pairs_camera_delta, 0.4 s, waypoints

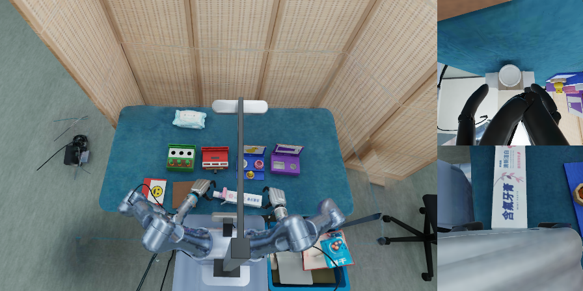R 234 279 1320, -63 27 73, 15 -88 45, 73, tips -13 84 130, -25 143 145, -25 80 84, -39 82 69, -57 80 62. L -29 252 1363, 82 40 40, 22 -87 43, 59, tips 32 85 126, 57 133 144, 46 80 85, 53 84 62, 67 80 48. Camera 1366, 0 -47 -88

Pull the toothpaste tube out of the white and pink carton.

R: position x=-7 y=+8 z=+13 rotation rx=-0.1 ry=-0.1 rz=+0.2 grip=+7 thumb thumb_x=+0 thumb_y=+0 thumb_z=+0 index index_x=+0 index_y=+0 index_z=+0 | L: position x=+0 y=+0 z=+0 grip=-3 thumb thumb_x=+0 thumb_y=+0 thumb_z=+0 index index_x=+0 index_y=+0 index_z=+0
